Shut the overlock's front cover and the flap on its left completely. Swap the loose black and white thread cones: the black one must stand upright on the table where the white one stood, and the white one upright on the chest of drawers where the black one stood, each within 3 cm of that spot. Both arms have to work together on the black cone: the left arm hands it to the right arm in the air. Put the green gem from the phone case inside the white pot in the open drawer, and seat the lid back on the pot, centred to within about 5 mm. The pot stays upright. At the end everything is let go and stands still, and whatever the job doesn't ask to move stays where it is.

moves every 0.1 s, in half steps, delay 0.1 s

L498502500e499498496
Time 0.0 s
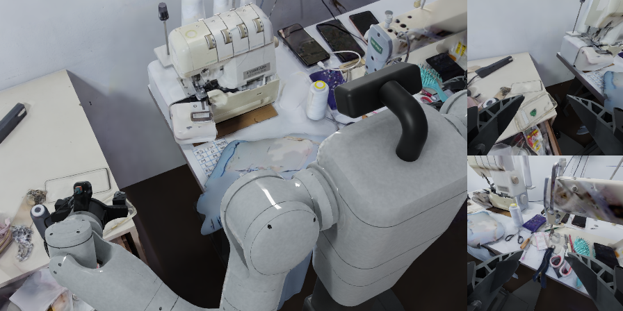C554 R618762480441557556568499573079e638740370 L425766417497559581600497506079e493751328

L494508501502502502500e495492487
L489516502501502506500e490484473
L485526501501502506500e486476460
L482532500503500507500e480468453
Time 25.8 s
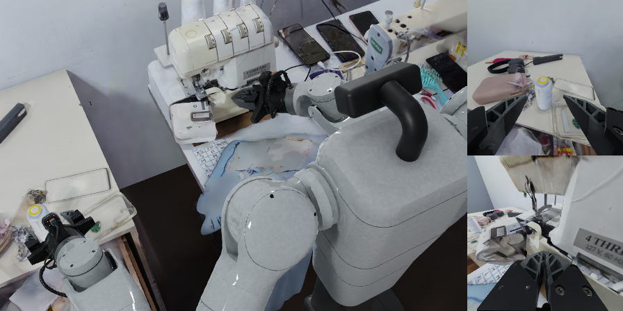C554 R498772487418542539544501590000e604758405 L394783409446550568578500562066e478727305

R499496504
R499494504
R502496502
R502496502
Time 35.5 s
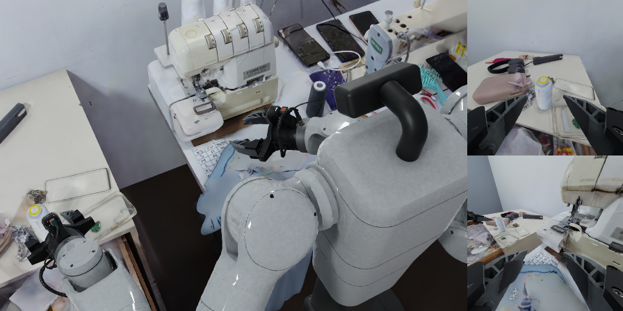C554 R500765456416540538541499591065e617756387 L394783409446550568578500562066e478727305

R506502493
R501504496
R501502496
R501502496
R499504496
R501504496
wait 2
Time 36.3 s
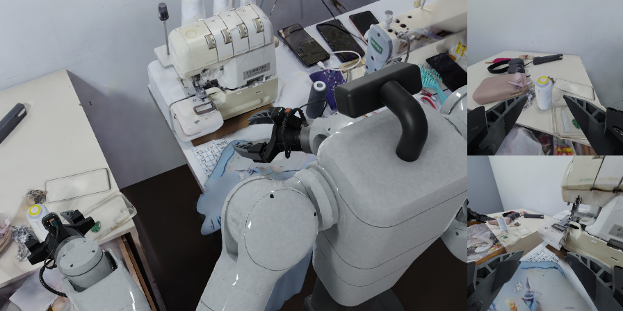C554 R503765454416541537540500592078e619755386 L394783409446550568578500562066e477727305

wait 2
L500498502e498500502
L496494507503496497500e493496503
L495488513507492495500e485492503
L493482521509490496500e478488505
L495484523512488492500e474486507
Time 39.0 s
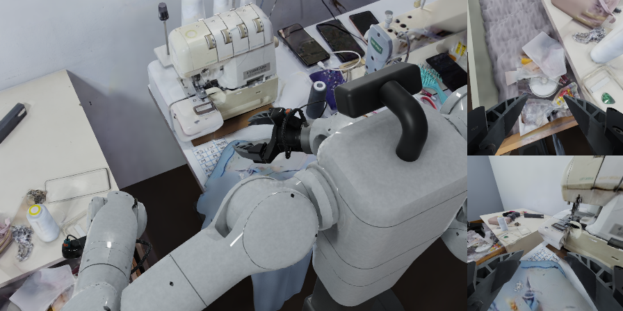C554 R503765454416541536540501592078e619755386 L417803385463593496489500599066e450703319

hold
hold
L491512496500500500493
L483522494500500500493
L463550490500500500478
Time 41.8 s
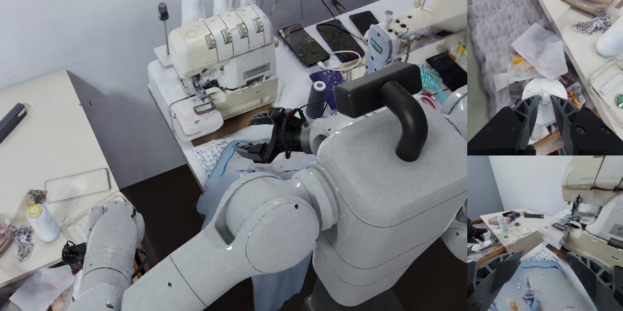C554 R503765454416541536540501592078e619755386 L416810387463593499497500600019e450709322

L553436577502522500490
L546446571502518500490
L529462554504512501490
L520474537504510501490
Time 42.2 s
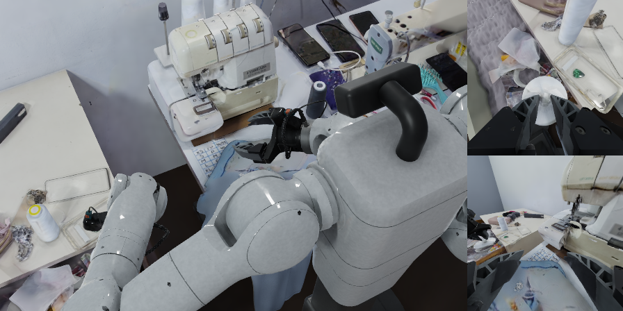C554 R503765454416541536540501592078e619755386 L426800398463593502510501600019e449709324

L507486516
L502492509
L499496504
L499496504
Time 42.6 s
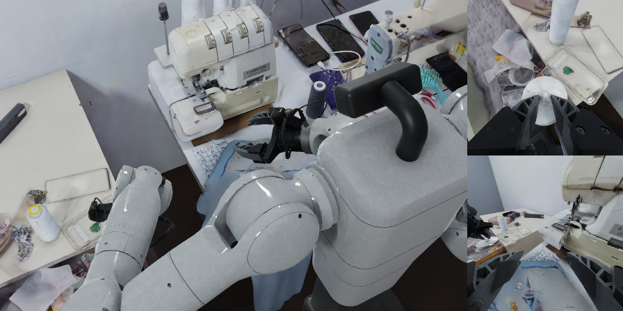C554 R503765454416541536540501592078e619755386 L429798403463593505514500599019e449710325

L498496502
L498496502
L498496502
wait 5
L493500515
L486500528
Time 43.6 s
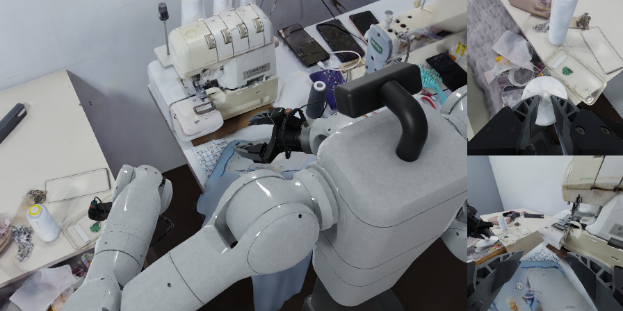C554 R503765454416541536540501592078e619755386 L429797403463593505514500599019e449710325

L466502560
L452504586
L441502610e503566599
L435500619e499548618
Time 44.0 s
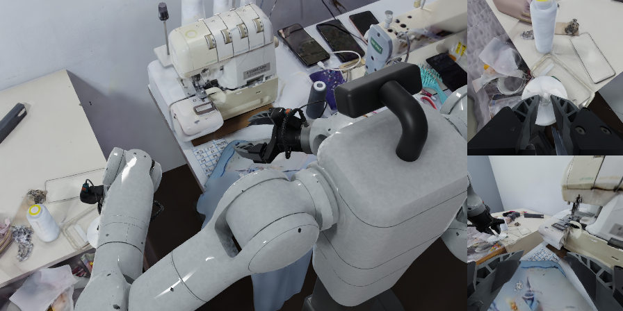C554 R503765454416541536540501592078e619755386 L422798416463593505515500599019e451723336

L432500624500506500490
L436502625500512500490
L444504613502516500490
L451506600502516500490
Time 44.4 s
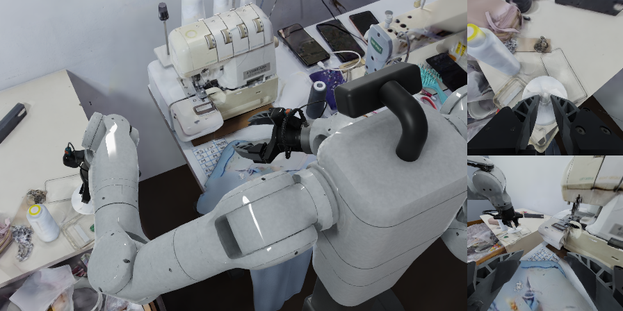C554 R503765454416541536540501592078e619755386 L409798440464593508522500598019e452730358

L469526557500508500490
L486542526
L495542503
L502528500
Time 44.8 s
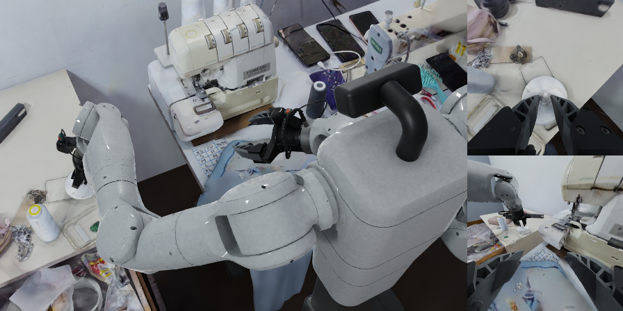C554 R503765454416541536540501592078e619755386 L403804451464593511527499596019e454730370

L502512500
L502506500
hold
hold
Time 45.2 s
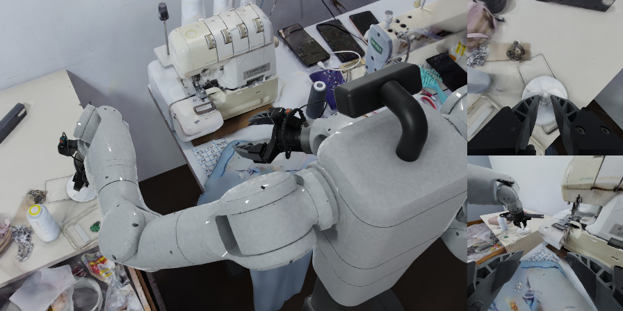C554 R503765454416541536540501592078e619755386 L403806451464593511527499596019e455731371

hold
L502502500498502500524
L502502500498502500524
L500500500500500500520
hold
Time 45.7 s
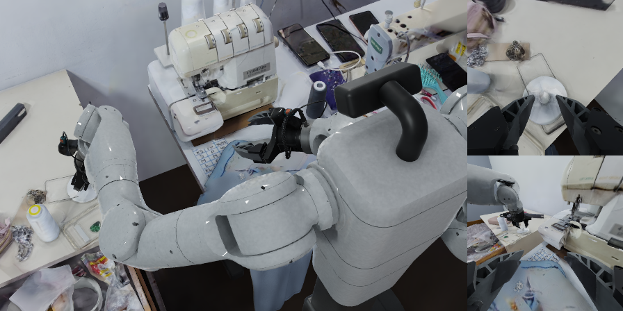C554 R503765454416541536540501592078e619755386 L404806451464593510527500596040e455731372

hold
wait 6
L504486501
L506472499
L517458477
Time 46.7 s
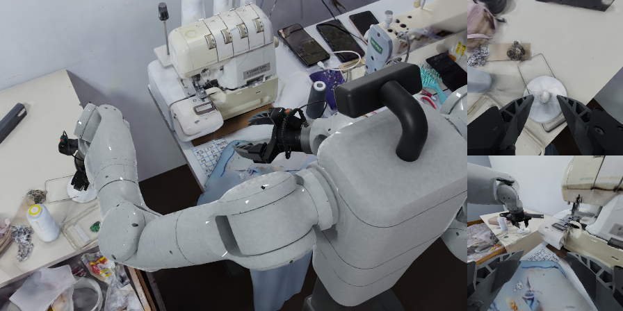C554 R503765454416541536540501592078e619755386 L404804451464593510527500596042e454730370

L529450453498498498500
L542466419499496496500
L551484399499496494500
L549498388497498493500
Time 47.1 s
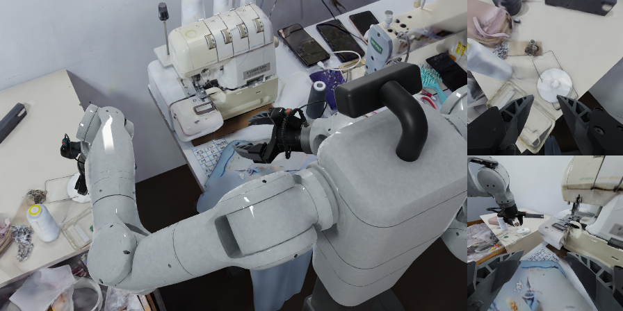C554 R503765454416541536540501592078e619755386 L411797439466594509524499597042e451728357

L547496400497498493500e476442403
L532496429e479444436
L521498451
L515504479
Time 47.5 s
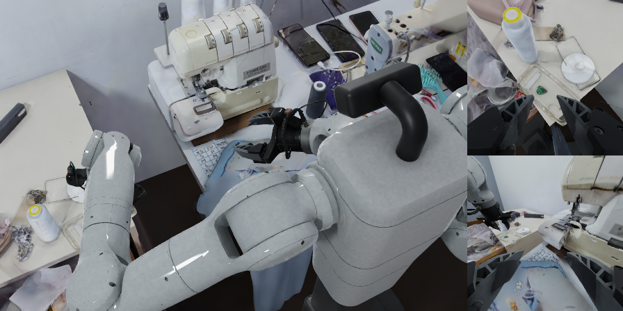C554 R503765454416541536540501592078e619755386 L417795423469595508522499597042e447720341

L506502493
L500500500
hold
L496514501498498498500
L491528502499498496500
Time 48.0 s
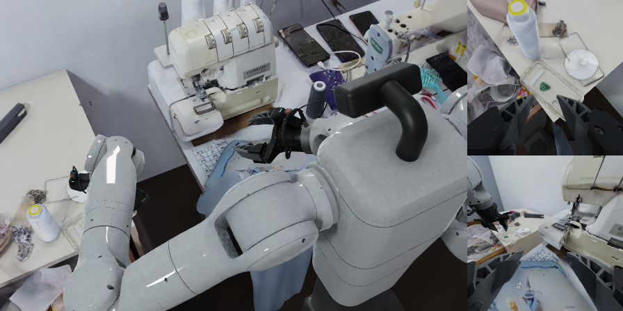C554 R503765454416541536540501592078e619755386 L419796420470595507523500597042e447719339

L485550505497498493500
L479566504497500493500
L483556502
L488536497
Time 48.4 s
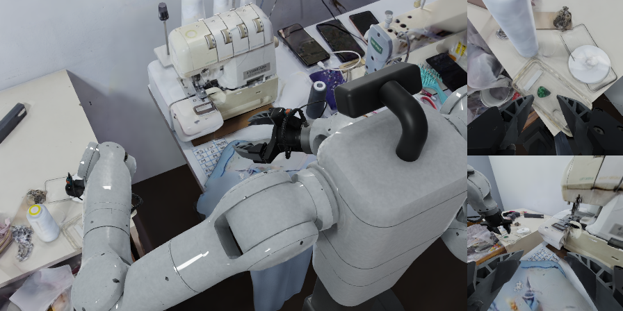C554 R503765454416541536540501592078e619755386 L416804421473596507523499597042e449723342

L496522499
L500518498
L502512498
L502506498e495494503
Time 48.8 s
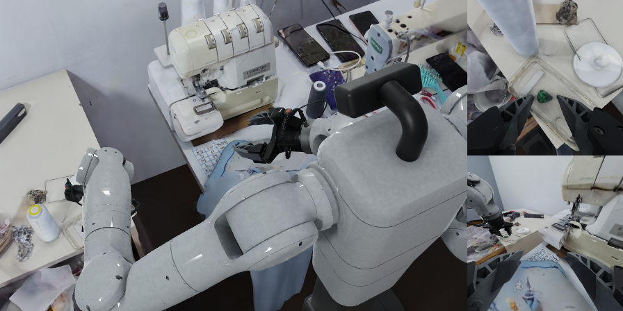C554 R503765454416541536540501592078e619755386 L415809421474596506522500597042e450725343

Le495492503
hold
hold
hold
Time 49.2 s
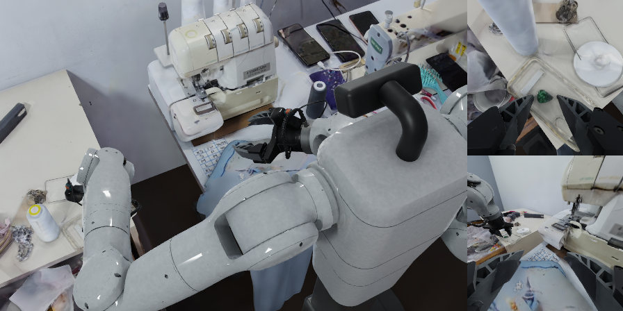C554 R503765454416541536540501592078e619755386 L415810421474596506523500597042e449724344

L500502500500500500460
L500502500500500500460
L500502498500500500471
L500502498500500500471
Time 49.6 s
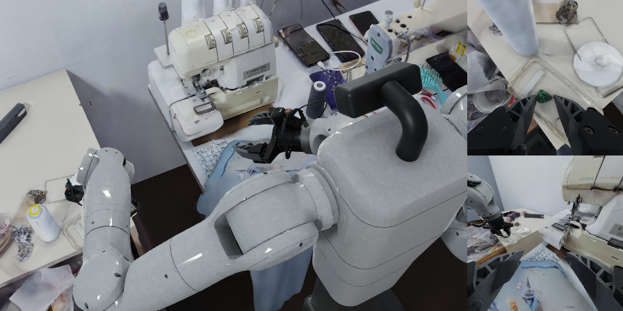C554 R503765454416541536540501592078e619755386 L415810421473596506522500597030e449724344

L502502498500500500471
L502492498
L500480498
L498458500
L495438505
L494444507
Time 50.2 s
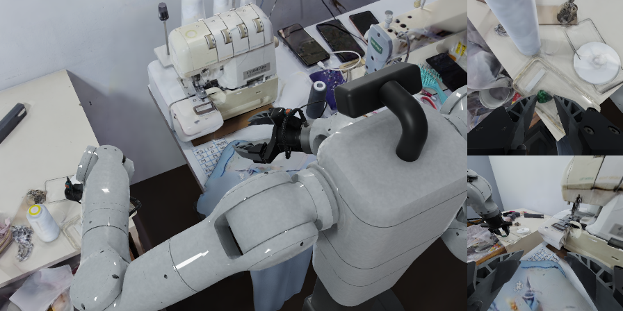C554 R503765454416541536540501592078e619755386 L416806420474597505522501597030e448722342

L494458507
L495476505
L495486505
L497492503
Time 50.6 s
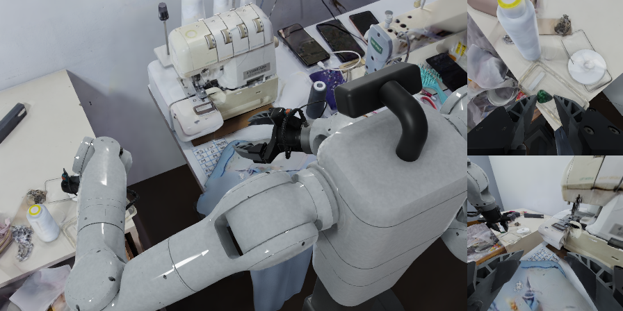C554 R503765454416541536540501592078e619755386 L415800420474596506523500597030e447719341

L497492503
L495494503
L495494503
L495496503
L498496502
hold
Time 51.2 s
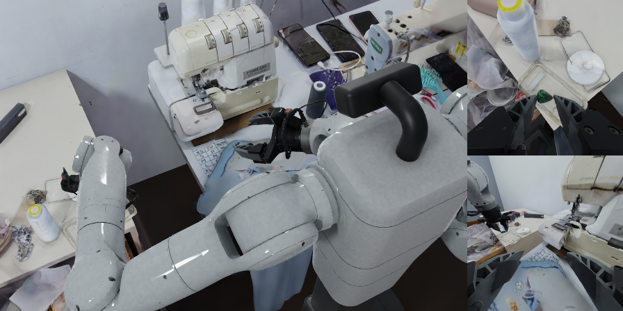C554 R503765454416541536540501592078e619755386 L415799421474596506523500597030e447719341

hold
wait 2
L502500490500492500490
L504502480500484500490
L513504458498470500490
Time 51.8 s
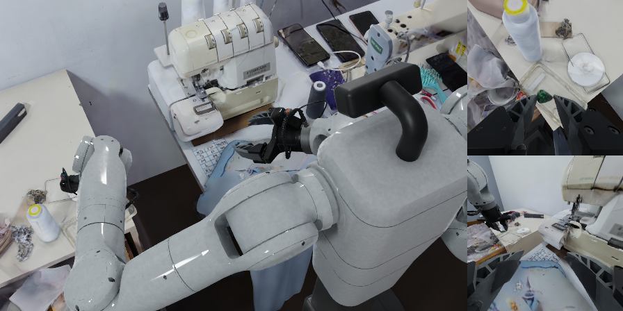C554 R503765454416541536540501592078e619755386 L415799420473596505518500598030e447719340

L519506441498456500490
L520512429500446500490
L517518422500442500490e494468470
L513532413498452500490e495460468
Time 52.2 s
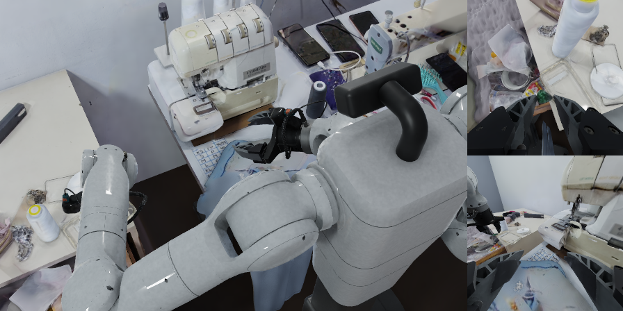C554 R503765454416541536540501592078e619755386 L418800408473596496484499599030e447716335

L506544407498464502490
L506542426498476502490
L502528453498486500490
L502514482
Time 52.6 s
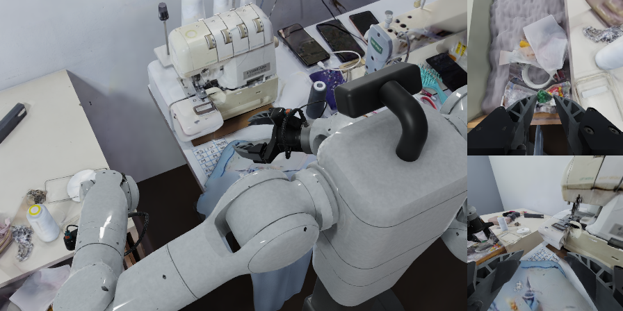C554 R503765454416541536540501592078e619755386 L419807393474596490461499592030e446710330

L498506491
hold
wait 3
L492510492
L485520486
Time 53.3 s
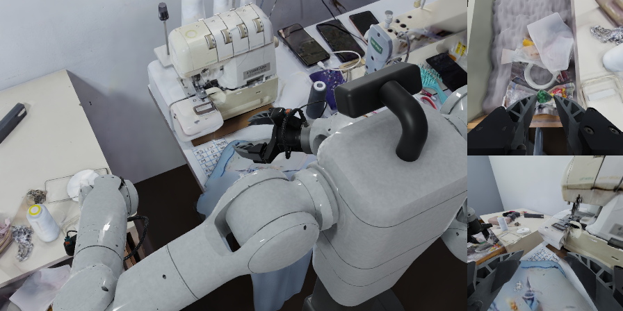C554 R503765454416541536540501592078e619755386 L419809392474596489459499591030e447709329

L467542472
L457562462
L462572461
L472572471
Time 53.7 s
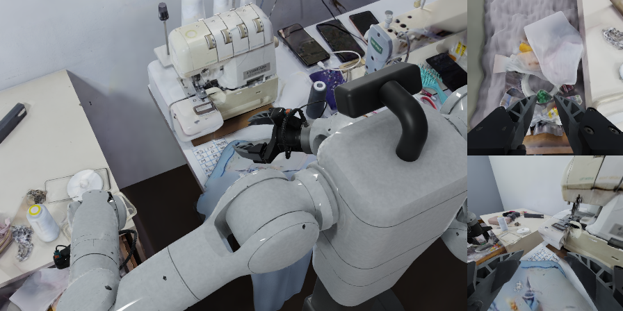C554 R503765454416541536540501592078e619755386 L411817387474596490459499591030e448712330

L481572484
L482572488
L488558491
L493542494
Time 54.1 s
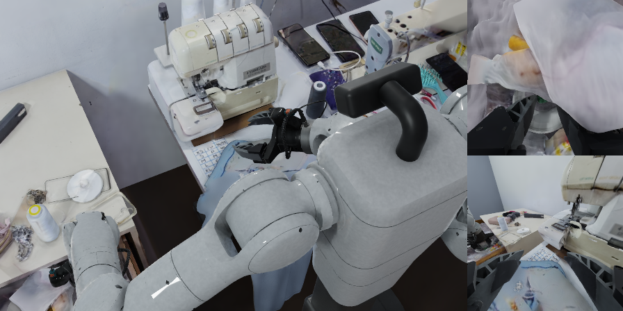C554 R503765454416541536540501592078e619755386 L407831383474596489459499591030e451721332

L496520499
L502508500
hold
hold
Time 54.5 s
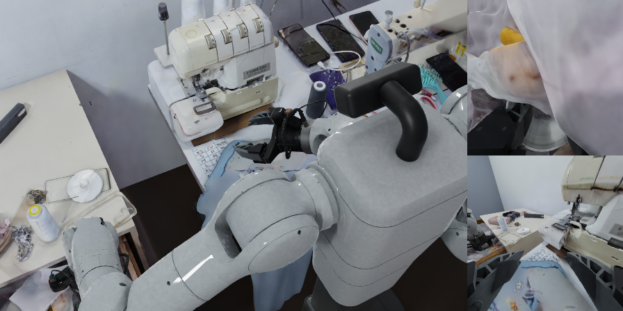C554 R503765454416541536540501592078e619755386 L406835383474596489459499591030e452724334

hold
L500502500500500500514
L500502500500500500507
L500500500500500500505
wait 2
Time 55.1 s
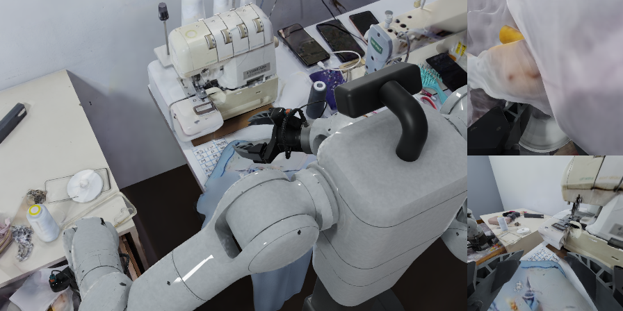C554 R503765454416541536540501592078e619755386 L406835383474596489459499591037e452724334

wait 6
L504486501
L507472504
L515440507
L522414511
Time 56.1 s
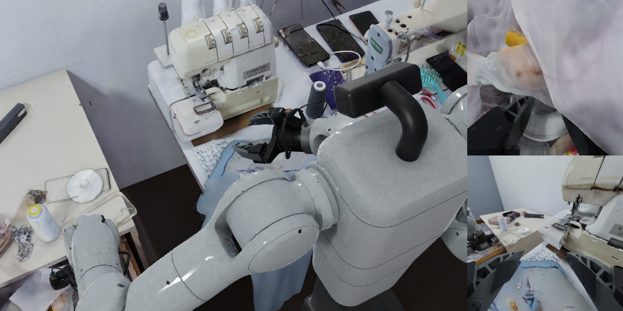C554 R503765454416541536540501592078e619755386 L407832383474596489459500591037e451723333

L532398534499514504500
L542394552499528506500
L549404576498542510500
L546414588499550514500
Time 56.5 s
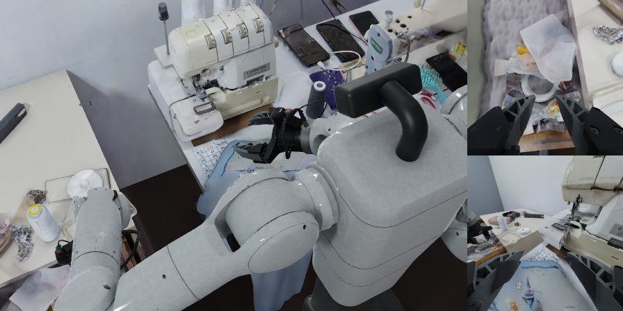C554 R503765454416541536540501592078e619755386 L413814388472595490467500594037e447710329

L542430608500548508500
L524436616499542506500
L504452630503532503510
L489462633504526499510
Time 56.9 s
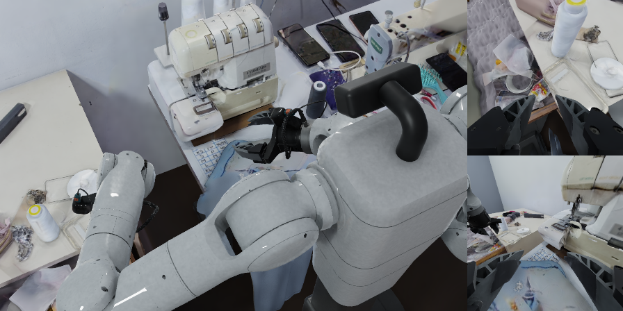C554 R503765454416541536540501592078e619755386 L420797411463593500502501600038e446714336

L474472629502524498510
L463476629502522500505
L461486612502518500500
L458492599502514500500e503500591
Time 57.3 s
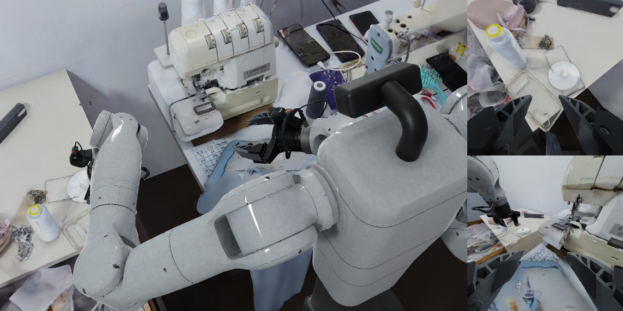C554 R503765454416541536540501592078e619755386 L416793433464593507519500598049e448724351

L465496568500510500500e498490565
L476496544500506502500
L487500520
L499502506
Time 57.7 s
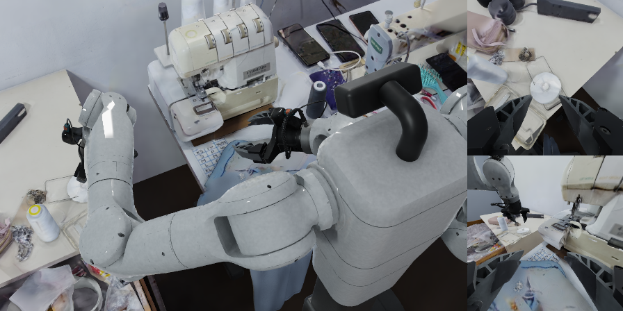C554 R503765454416541536540501592078e619755386 L409792449464593511527499596049e448724365

hold
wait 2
L494518501500500500492
L487534501500500500492
L481556502498500500493
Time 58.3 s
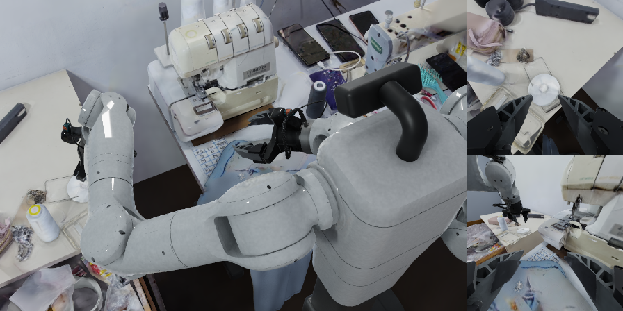C554 R503765454416541536540501592078e619755386 L408793450464592511527499596045e449724366

L477568503
L481558502
L485540501
L492518500500498500460
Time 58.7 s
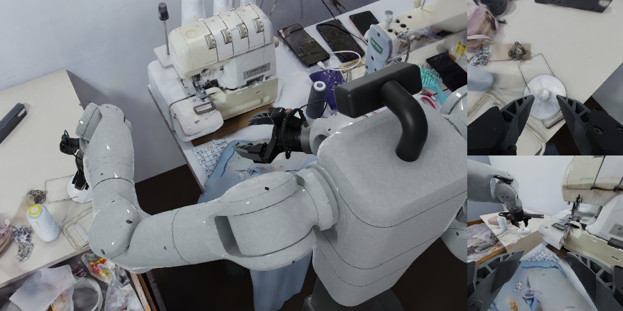C554 R503765454416541536540501592078e619755386 L404805450464593511528500596040e451727370

L498506500500500500460
L500500500500500500474
L500500500500500500482
L498500500500500500482
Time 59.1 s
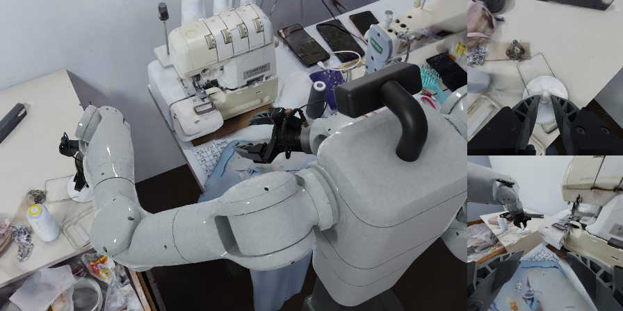C554 R503765454416541536540501592078e619755386 L404806451464593511527499596019e452727371

L498500500500500500482
L500482500
L500464500
L497450503
L497448505
L499468504
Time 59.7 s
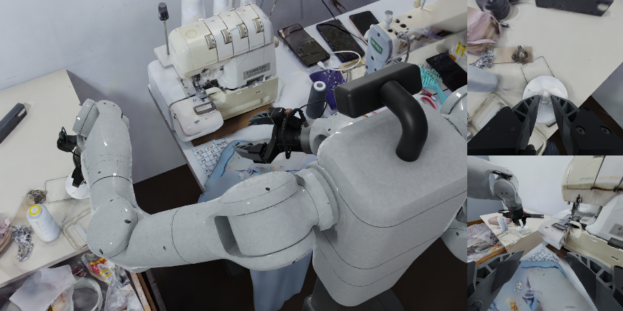C554 R503765454416541536540501592078e619755386 L404801450464593510527500596019e450726370

L499486504
hold
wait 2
L505498487
L511498476
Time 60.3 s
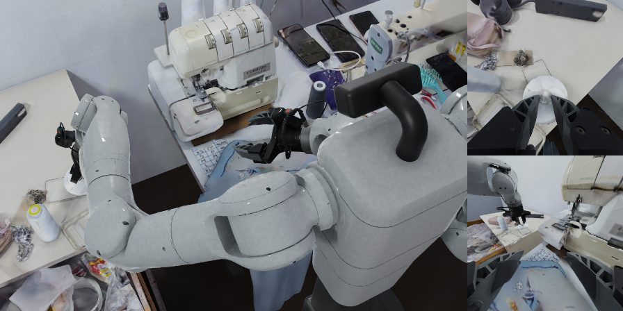C554 R503765454416541536540501592078e619755386 L404797450464593511528500596019e449724368

L527500444500496500490
L542502421
L553504397498496500490
L559502388498494500490
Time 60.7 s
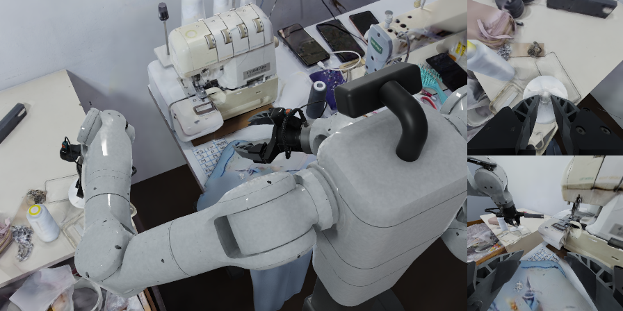C554 R503765454416541536540501592078e619755386 L410797438464593510524499597019e447722355

L564502385498492500490
L566502386498492500490
L562504395498492500490
L556502404498492500490
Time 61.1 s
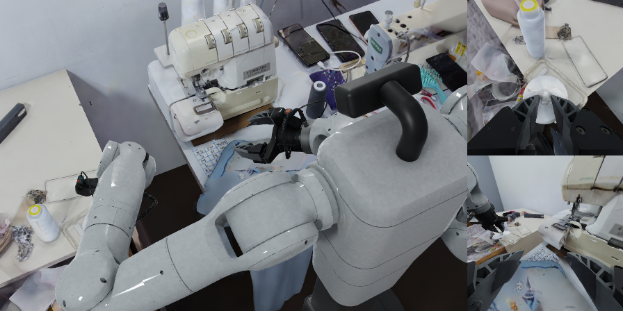C554 R503765454416541536540501592078e619755386 L420797418463593507518499598019e445713338

L541502433
L526502457
L513502480
L506502491
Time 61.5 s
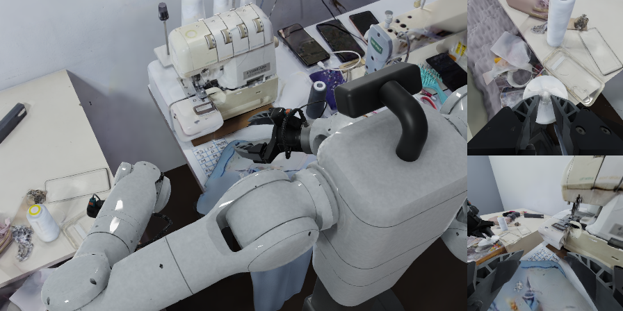C554 R503765454416541536540501592078e619755386 L428797404463593506514500599019e444701330

hold
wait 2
L494510489500496500490
L488516479500492500490
L471532455500486500490
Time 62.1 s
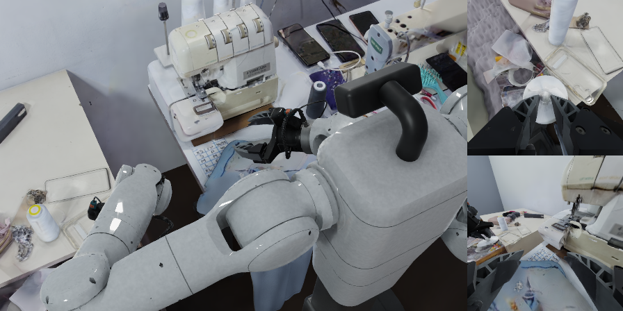C554 R503765454416541536540501592078e619755386 L428798402463593505513499599019e444700330

L456544437500482500490
L438558421496478501490
L428566419496474501490
L424562436498478502490
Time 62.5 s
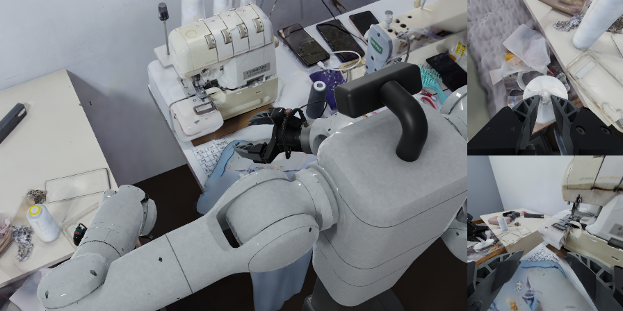C554 R503765454416541536540501592078e619755386 L419807391463593501500499600019e444697329

L426554455498484502490
L448540476500490500490
L468530489500494500490
L486526497
